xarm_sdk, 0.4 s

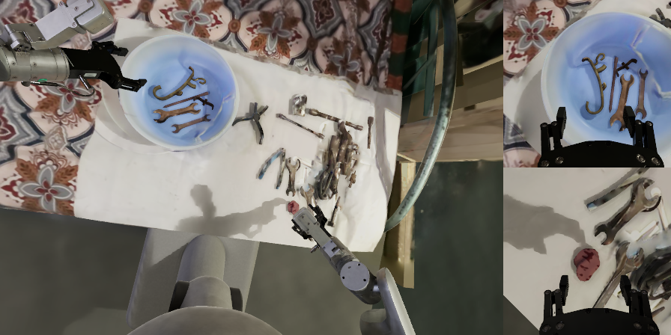R 251 -253 73, 35 17 -92, 82 -53 22, 64. L 496 287 192, 48 -47 -74, -70 -72 0, 69. Camera 309 72 713, 7 -19 -98, 24 -95 21
right.set_servo_cartesian([250.9, -253.2, 72.7, 166.6, -19.1, 61.8])
right.set_gripper_position(783)
left.set_servo_cartesian([496.0, 287.5, 191.5, -179.9, -42.3, -44.3])
left.set_gripper_position(841)

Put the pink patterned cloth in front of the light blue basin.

right.set_servo_cartesian([258.2, -245.3, 65.7, 168.1, -15.4, 65.4])
right.set_gripper_position(793)
left.set_servo_cartesian([494.7, 287.4, 191.2, -180.1, -42.3, -44.3])
left.set_gripper_position(847)
